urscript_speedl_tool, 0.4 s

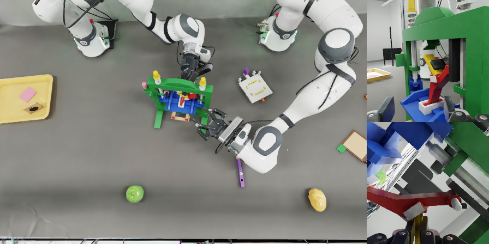R -34 844 416, -19 2 -98, 63 -76 -14, 8. L 31 871 327, -77 -1 64, 64 0 77, 60. Camera 1061, -4 95 32, 100 4 0

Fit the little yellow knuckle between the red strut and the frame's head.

speedl(in_tool([0.000, 0.007, -0.002, 0.00, -0.01, -0.35]), a=5) # right
rq_move(254) # right
speedl(in_tool([0.000, 0.000, 0.000, 0.00, 0.00, 0.00]), a=5) # left
rq_move(75) # left
